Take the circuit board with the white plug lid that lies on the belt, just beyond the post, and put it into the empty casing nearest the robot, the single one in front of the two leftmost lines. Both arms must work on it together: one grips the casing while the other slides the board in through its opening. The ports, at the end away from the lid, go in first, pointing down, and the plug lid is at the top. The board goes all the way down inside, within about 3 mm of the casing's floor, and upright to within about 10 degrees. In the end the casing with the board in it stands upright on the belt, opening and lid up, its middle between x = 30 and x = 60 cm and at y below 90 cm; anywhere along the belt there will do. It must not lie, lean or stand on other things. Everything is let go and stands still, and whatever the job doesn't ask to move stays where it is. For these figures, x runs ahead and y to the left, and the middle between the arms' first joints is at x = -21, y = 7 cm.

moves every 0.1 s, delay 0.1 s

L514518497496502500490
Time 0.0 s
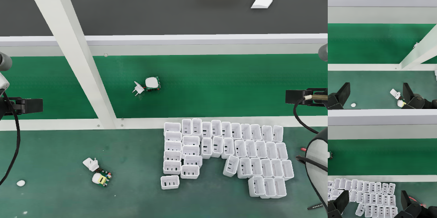C566 R581648322499588547600501500089e569600171 L422651319500589545600500500089e444600171

L529535493492503501490
L543551490489505501493
L551558489488505501500
L553559490488505500500
L553558491488505500500
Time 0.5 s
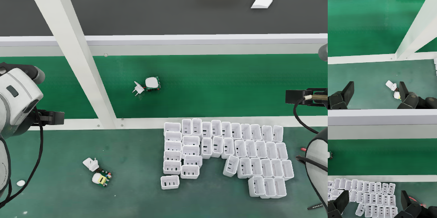C566 R581648322499588547600501500089e569600171 L432665315500594535600502494079e443598172

L553558491488505500500
L553558492487504500500
L553559492487504500500
L554560492487504500500
L554560491487504500500
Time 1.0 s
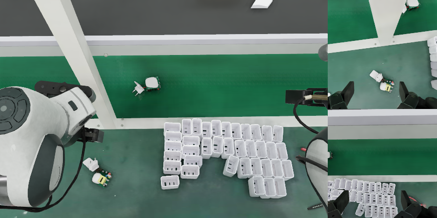C566 R581648322499588547600501500089e569600171 L449686310501598521599502486079e438589182

L555559490487503500500
L557554487488501500500
L559549485490498500500
L563541482492494500500
L565534480494491499500
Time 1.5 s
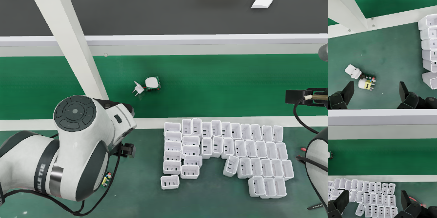C566 R581648322499588547600501500089e569600171 L467707305500600508598501483079e438577203

L567530478495489499500
L567528476496488499500
L563525477497489499500
L560524477497489499500
L553521480497490498500
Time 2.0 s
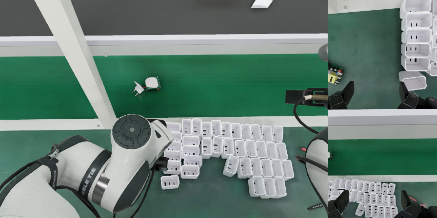C566 R581648322499588547600501500089e569600171 L487717296499600503600502493079e444573218

L548518482497491498500
L541515485498492498500
L536513488498493499500
L530511491499494499500
L525509494499495499500
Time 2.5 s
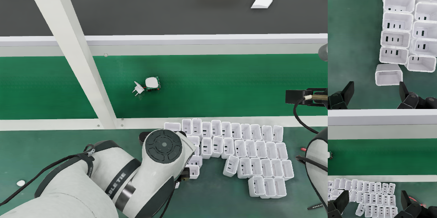C566 R581648322499588547600501500089e569600171 L501724289499600500600501502079e449572229

L517505498500496499500
L511503501500497500500
L507500503
L505499504
L505499504
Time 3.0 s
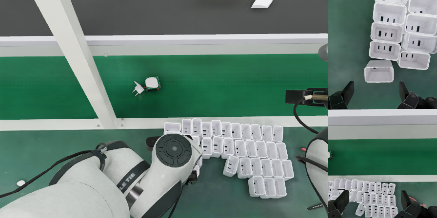C566 R581648322499588547600501500089e569600171 L506726287500600499600500505079e451572233

L504498504
L504499503
L503499502
hold
hold
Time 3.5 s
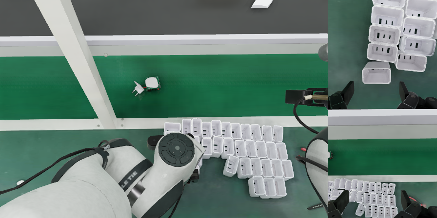C566 R581648322499588547600501500089e569600171 L507725288500600500600500506079e451572234

hold
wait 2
L499505500
L498510500500498500500
L499514500
L499517499
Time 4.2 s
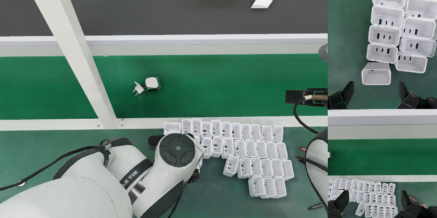C566 R581648322499588547600501500089e569600171 L507726288499600500600501507079e452573236

L499518498
L500518497
L499518498
L498517498
L499513499
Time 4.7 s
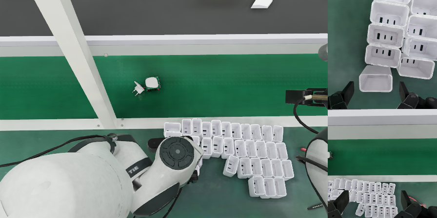C566 R581648322499588547600501500089e569600171 L507732288499600500600501508079e453574244

L499508499
L499504500
L499501501
L499500502501500500460
L499500502501500500460
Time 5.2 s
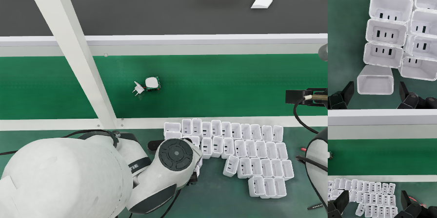C566 R581648322499588547600501500089e569600171 L507735287500600499600501508077e453575249

L498500502501500500460
L499500500500500500460
L500500499500500500460
L500500499500500500460
L500500499500500500460
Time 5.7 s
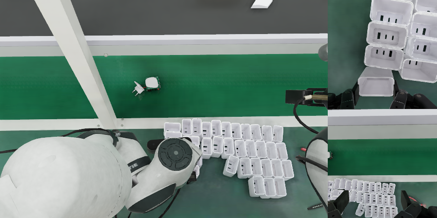C566 R581648322499588547600501500089e569600171 L506735288500600500600500508056e453575249

L500500499500500500460
hold
hold
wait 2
L496496495500498500490
L493491491500496500490
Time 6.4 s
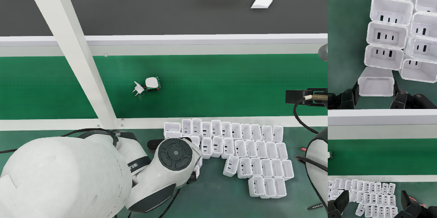C566 R581648322499588547600501500089e569600171 L506735288500600500600500508056e453575249

L488489489500491500490
L482488489501488501490
L476489492502483502490
L472490494502479502490
L471491495502476502490
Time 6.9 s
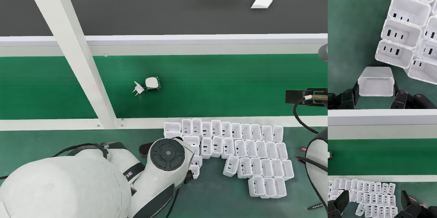C566 R581648322499588547600501500089e569600171 L504733286502600498597499525056e453574243

L471492496501474502490
L472493497501473502490
L473494498501472502490
L476495500500472502490
L478496502500472502490
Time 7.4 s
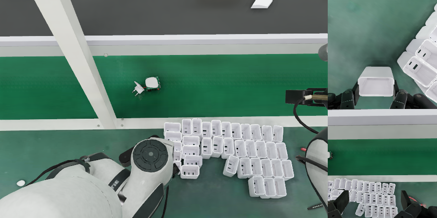C566 R581648322499588547600501500089e569600171 L496732286502600500584499555056e452573236

L479496504500471502490
L479497506500471502490
L479497507500471502490
L479498507499471502490
L480498506499471502490
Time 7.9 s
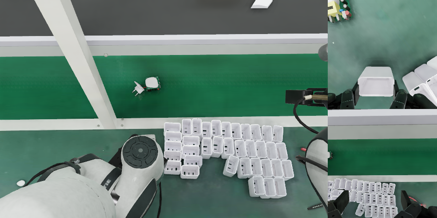C566 R581648322499588547600501500089e569600171 L491732289501600500559499581056e451572235

L481498505499473502490
L485498502499480502490
L487500500500482501490
L488502499500483501490
L489502498500486501490
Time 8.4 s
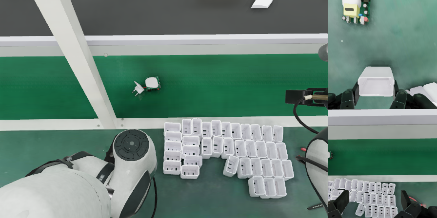C566 R581648322499588547600501500089e569600171 L487732292501600500534500594056e451572236

L491504499500488501490
L493507499500489501490
L495508499500490501490
L496507498500494501490
L497505498500497501490
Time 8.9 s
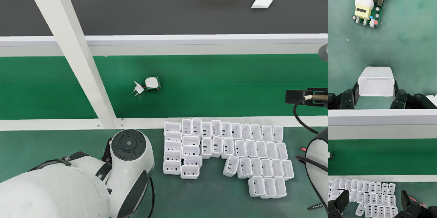C566 R581648322499588547600501500089e569600171 L485733292501600500520500598056e451573237

L497503498
L497502498
L497501499
L497501499
L497501499
